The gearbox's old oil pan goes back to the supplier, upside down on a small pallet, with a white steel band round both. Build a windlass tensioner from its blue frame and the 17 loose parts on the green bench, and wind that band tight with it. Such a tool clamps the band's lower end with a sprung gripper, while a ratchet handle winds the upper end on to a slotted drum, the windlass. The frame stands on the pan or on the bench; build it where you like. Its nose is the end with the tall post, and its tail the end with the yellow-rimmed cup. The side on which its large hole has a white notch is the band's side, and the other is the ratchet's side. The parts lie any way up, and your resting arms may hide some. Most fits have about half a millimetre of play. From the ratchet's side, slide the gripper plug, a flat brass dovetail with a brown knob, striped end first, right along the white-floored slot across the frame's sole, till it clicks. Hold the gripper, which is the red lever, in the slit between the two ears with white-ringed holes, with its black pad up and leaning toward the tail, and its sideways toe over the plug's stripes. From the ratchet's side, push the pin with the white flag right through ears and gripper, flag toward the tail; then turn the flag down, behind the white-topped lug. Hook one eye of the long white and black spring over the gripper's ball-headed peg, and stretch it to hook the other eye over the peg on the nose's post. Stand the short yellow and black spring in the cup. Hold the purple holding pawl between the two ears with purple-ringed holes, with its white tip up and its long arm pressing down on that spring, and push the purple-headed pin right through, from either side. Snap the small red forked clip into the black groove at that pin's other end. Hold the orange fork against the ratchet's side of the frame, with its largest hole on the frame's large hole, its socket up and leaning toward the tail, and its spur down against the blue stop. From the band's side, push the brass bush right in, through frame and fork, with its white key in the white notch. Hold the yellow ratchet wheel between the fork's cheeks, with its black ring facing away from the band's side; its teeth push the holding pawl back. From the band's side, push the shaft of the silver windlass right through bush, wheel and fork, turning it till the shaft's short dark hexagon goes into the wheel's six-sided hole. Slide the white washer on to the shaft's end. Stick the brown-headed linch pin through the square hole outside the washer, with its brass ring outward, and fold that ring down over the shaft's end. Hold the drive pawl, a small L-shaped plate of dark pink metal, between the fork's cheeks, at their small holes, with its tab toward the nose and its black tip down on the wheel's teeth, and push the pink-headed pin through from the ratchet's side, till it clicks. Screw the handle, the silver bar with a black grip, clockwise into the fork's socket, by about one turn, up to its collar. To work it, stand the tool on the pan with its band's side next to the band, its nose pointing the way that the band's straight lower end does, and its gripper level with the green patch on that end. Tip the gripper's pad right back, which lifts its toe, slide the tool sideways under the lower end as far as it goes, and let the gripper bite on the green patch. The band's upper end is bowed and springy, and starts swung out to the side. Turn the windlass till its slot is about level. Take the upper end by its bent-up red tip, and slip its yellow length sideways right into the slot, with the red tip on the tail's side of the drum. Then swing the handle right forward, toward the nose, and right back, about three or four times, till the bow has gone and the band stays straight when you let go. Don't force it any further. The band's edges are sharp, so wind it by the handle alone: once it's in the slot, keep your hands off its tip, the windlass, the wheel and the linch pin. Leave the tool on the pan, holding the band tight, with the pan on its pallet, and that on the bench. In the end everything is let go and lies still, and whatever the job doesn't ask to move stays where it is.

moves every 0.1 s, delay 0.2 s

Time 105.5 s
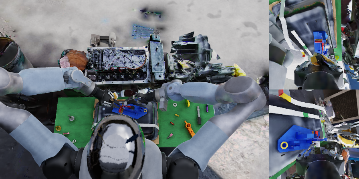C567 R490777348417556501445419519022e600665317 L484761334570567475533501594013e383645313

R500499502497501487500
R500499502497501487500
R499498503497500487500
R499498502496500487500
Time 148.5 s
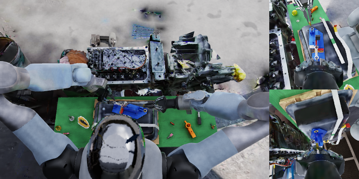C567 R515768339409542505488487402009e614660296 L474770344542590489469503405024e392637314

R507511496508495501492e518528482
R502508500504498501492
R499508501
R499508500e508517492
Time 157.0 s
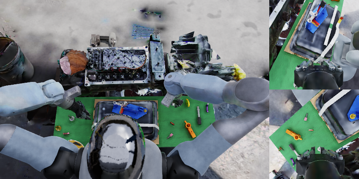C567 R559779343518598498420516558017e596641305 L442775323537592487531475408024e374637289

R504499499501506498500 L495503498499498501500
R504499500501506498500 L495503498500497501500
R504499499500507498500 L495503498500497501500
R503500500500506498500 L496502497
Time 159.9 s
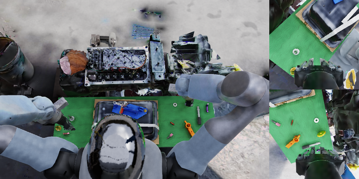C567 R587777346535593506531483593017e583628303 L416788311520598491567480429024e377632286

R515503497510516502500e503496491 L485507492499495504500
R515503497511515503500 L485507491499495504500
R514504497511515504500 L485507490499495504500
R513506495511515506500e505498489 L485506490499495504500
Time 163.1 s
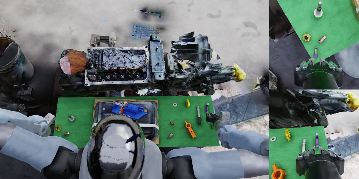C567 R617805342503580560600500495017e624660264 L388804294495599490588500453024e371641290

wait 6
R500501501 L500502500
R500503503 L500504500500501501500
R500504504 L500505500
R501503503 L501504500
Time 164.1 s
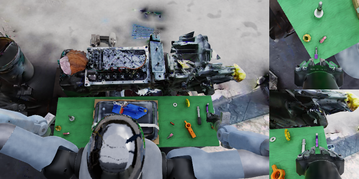C567 R617806343503580560600500494017e624661264 L387805294494599490588501453024e370642291

R501503503 L499504500499501500500
R501504503 L499505500
R500504503 L500506500
R501503502 L500504500500501500500
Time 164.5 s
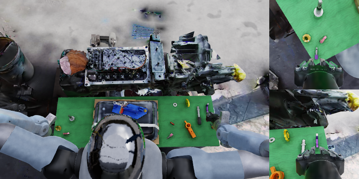C567 R617807344503580560600500494017e625664263 L387807294494599490588500452024e369645291

R501503503 L499504500
R501504503 L499505500
R500503502 L500504500
R500503502 L500502500
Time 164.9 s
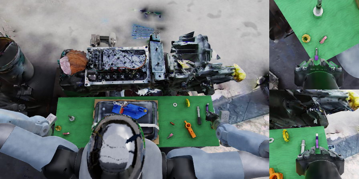C567 R617808345503580560600500494017e626666262 L387809294494599490587500451024e368647291

R500502502 L499502500
R501502502 L499503500
R501502501 L500503500
R501503501 L500503500e501502505
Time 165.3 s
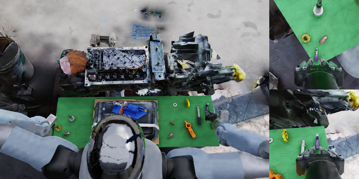C567 R617809346503580560600500494017e626668262 L387810294494599490587500451024e367648292

R500503502 L500503499e501502505
L499501500
hold
hold
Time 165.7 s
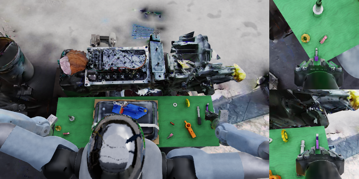C567 R617810346503580560600500494017e627669261 L387811294494599489587500451024e367649293

hold
hold
R501500499499499500482 L500500501500500500477
R500500500499499500482 L500500500500500500477
R501499501500500500490 L500500499500500500486
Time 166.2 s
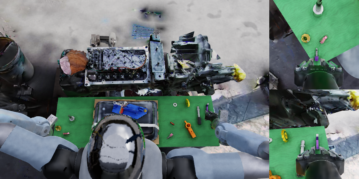C567 R617810346503580559600500495010e627669261 L387811294494599490587500451015e367649293

R500499500500500500493 L500500499500500500489
R500500500500500500493 L500500499500500500489
R500500500500500500493 L500500499500500500489
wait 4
R500495500 L500491499
R500491500 L500482499
R498488501 L505472503499504498490
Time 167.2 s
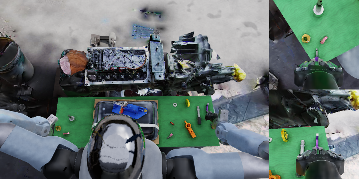C567 R618810346503581559600500495008e626667262 L387810294494599490587501451012e369646293

R496487501 L510467506499507496490
R496491500 L506479507500505498490
R494489500500498500493 L510481508500508496490
R491486499499497499493 L517476510499513493490
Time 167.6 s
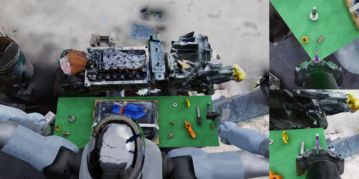C567 R618806346504581559600499495008e625662263 L389799296496599489584498445012e377636292

R493486501 L512479511500510495490
R490487500499497500493 L514480512500511495490
R488485499498496500493 L519476513499514493490
R490487500499496500493 L514480513500511495490
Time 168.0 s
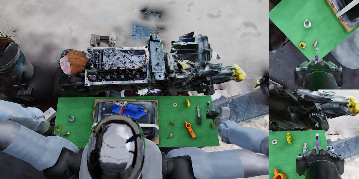C567 R615801346502581558600498498008e622657265 L395791299503599487573489433012e383628290

R487487499498495499493 L514481514501511495490
R482485498497493498493 L519477515501514493490
R484486501498494499493 L513482514502510495490
R483487499498494500493 L513483515502511495490
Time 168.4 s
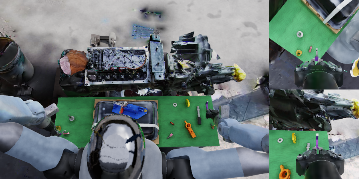C567 R611795345500583556600496506008e619650266 L402782303510598486558483420012e389622287

R481485498498493499493 L519478516501514493490
R484488500499495499493 L513483516501511495490
R482488499498494499493 L514484516502511495490
R479485498497493499493 L521480516502514493490
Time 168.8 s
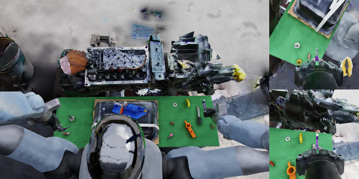C567 R605790345497585553599495514008e615643268 L408775308515598485543480412012e393619283

R483487501499494499493 L515484514502510496490
R482489499499494500493 L515485515502511495490
R479487498498493499493 L522482516502515493490
R484489500498494499493 L515486516503510495490
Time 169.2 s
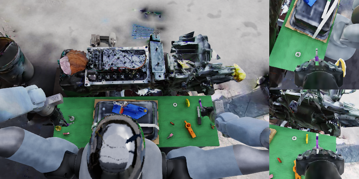C567 R599786344494586550597494522008e611638268 L415769312521596483526478406012e394617281

R482489499498494500493 L517487515503511495490
R479487498498493499493 L523484516503515493490
R482489500499494499493 L517488514502510495490
R481491498499494500493 L517488514503510495490
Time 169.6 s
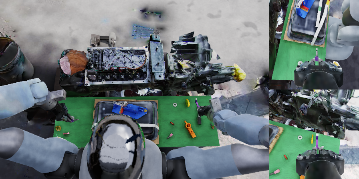C567 R592781344492588547595493531008e607634269 L423763317526595482506480402012e394617280

R478489497498492499493 L524486516503514492490
R482491499499494500493 L518490513503510495490
R481491499499494500493 L518491514503511495490
R477489498498492499493 L525488516503515493490
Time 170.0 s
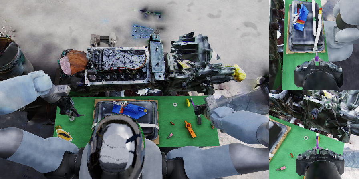C567 R585777343488589545592492539008e604629269 L430758323531593482491484402012e392618281

R482490499498494499493 L518491513503510495490
R482492498499494500493 L518492513503510495490
R477491497498492500493 L526490515504514492490
R471488497498490499493 L532490520506517491490
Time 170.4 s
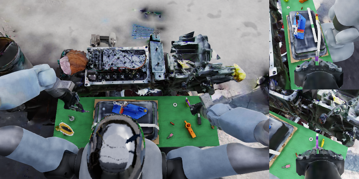C567 R579774342486590541588492547008e600626269 L438755327535592480473489404012e391620285

R471488498498490499493 L532491519506517491490
R470490497498490500493 L532493518506517491490
R471491498498490500493 L532494519506516491490
R471491497498490500493 L533496518507516491490e495515523
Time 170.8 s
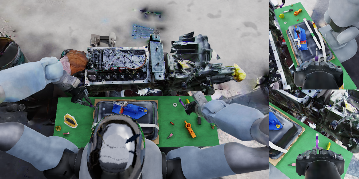C567 R568770341482591536581493558008e596623269 L450751334541589478450502414012e389624291

R471492496499490500493 L534497518507516491490e493518523
R471494496499490500493 L535499516507516490490
R470496495498490500493 L535501516508515490490
R471496495498489500493 L534503515508515491490
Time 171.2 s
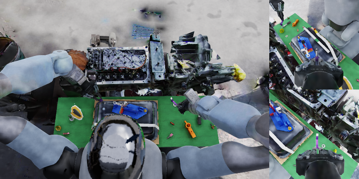C567 R557767340477592532572494569008e593621271 L463750341546585477432517429012e388630300

R471496495498489500493 L534504514508515491490e494526527
R472498496498489500493 L535507513508515491490e491532528
R472499496498490500493 L537507513508514489490
R473500496499490500493 L537509511509514490490
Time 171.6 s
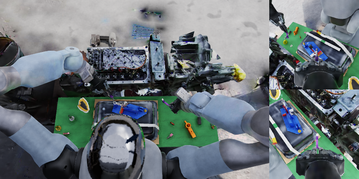C567 R546765339473593526561496579008e591620274 L476752347551582476422534448012e388637310

R473500497499490501493 L535512510509514491490
R483501497499493501493 L522507505505509494490e494527517
R485501499499493501493 L521509505505508494490e491532516
R480502499499492500493 L528513509509510492490
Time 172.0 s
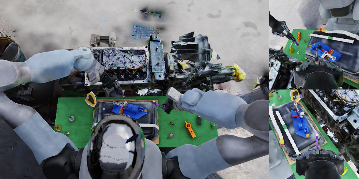C567 R536765338469593521551497586008e589620280 L488756350556579475418548468012e389647320

R485502499500494500493 L522510504505507494490
R486503499500494501493 L521511502505507494490
R482504499499492501493 L526516505509510492490e503530517
R485503499499494501493 L522513501506508494490e502526514
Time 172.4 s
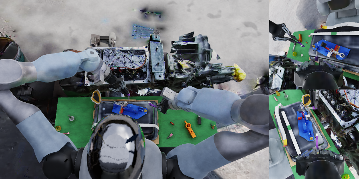C567 R530766337467593518543498590008e587621284 L496761353560577477420558483012e388657326

R486503499500494501493 L522514501506507494490
R483505499500492501493 L526518504509509493490
R485504499500493501493 L521517500506507495490
R491505500500496501493 L519516500506505495490
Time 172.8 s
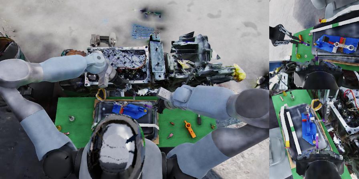C567 R523768337464592513533499594008e586622289 L506768354564574478424565502012e390666331

R495507500 L519515502508506494490
R496507500 L518516498506506495490
R497506500500499500493 L515513500505504496490
R497505500 L510511499503502498490
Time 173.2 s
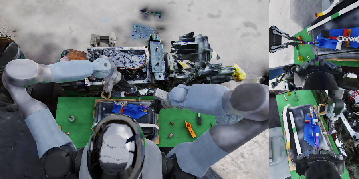C567 R521770336463592512530500595008e585624294 L512775353566572479430569515012e393673335

R498505500 L506509498
R498504500500499500493 L504507498
R499504500 L503506499501500499490
R499503501 L503506499e506496503
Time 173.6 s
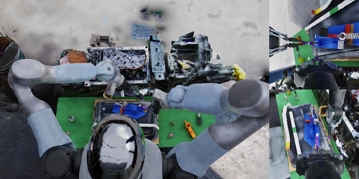C567 R520772336463592512529500596008e585625296 L515779352567571479431570518012e395676337

R499502500 L503505498e508495503
R498502500 L501505499
R498502500 L502504500501500499490
R499502500 L502504499
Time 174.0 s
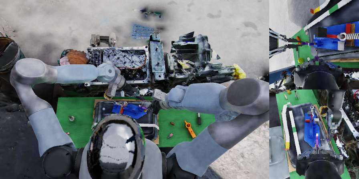C567 R520773336463592512529499596008e584626298 L516781352567571480431570519012e396676338

L501503498
Le504497501
Le504496501
hold
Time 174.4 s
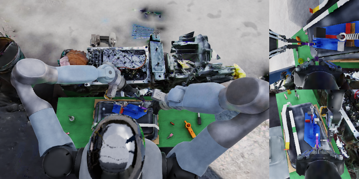C567 R519774336463592511529500596008e584626299 L516782351568571480432571520012e397676338

L501499502
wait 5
R500501500500499500493
R501502500
R501503499
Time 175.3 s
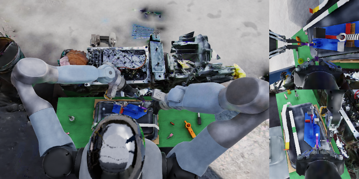C567 R519774337463592512528499596008e584626299 L516782351568571480432571520012e397676338

R501503499499500499493
R501503499
R500503500
R500503500
